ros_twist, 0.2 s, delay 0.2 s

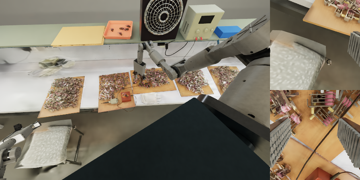R 593 -392 82, 0 1 -100, -96 -27 -1, 55. L 602 436 108, 73 0 -68, 0 -100 -1, 81. Base. Head -31 54. Camera 53 -32 833, 50 -30 -82, -51 -86 0

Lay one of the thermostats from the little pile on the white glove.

right_twist: {linear: {x: 0.001, y: -0.057, z: 0.009}, angular: {x: 0.02, y: 0.00, z: 0.07}}
right_gripper: {position: 0.056}
left_twist: {linear: {x: 0.000, y: 0.000, z: 0.000}, angular: {x: 0.00, y: 0.00, z: 0.00}}
left_gripper: {position: 0.081}
cmd_vel: {linear: {x: 0.000, y: 0.000}, angular: {z: 0.00}}
head: {pan: 0.00, tilt: 0.00}
